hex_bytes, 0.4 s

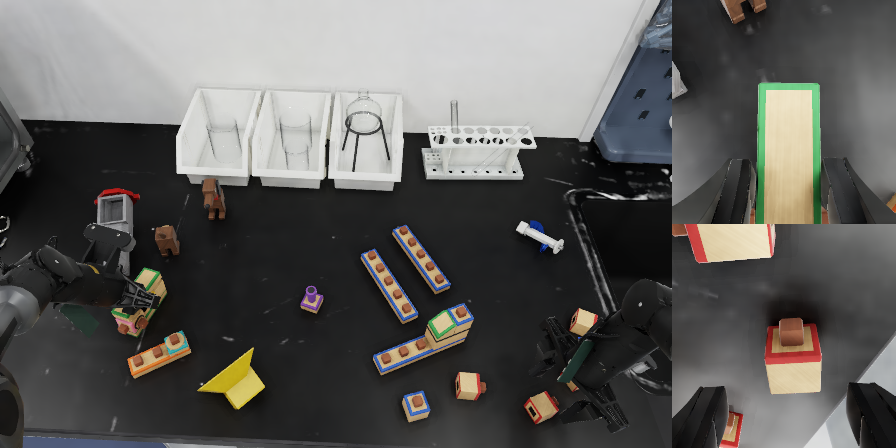R 320 704 274, -27 96 -7, 35 3 -94, 55. L -337 695 438, 17 88 45, 95 -2 -33, 31. Camera 766, 0 76 65, 100 0 0

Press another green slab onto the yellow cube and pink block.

8008008008008008006F47B38007E0804802826FFF
